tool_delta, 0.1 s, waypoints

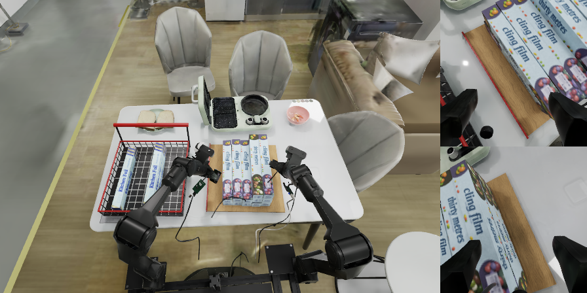R 262 861 476, 3 83 56, 92 20 -34, 84. L -58 859 476, 34 84 42, 80 -3 -59, 83. Camera 1055, -1 82 57, 100 1 0

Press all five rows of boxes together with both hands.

R519506506498507497499 L499480509504500498501
